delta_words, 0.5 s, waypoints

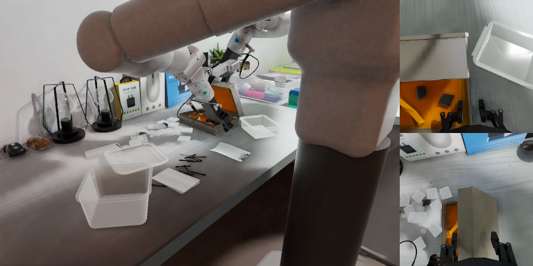R 51 225 961, -43 87 24, 70 16 70, 57. L 71 335 850, 41 82 40, 70 0 -71, 27. Camera 361, 0 39 92, 100 0 0

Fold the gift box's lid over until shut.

R left 2 down 4 near 3 tipaway 1 tipright 1 open 13 L left 13 up 25 near 10 tipaway 0 open 1
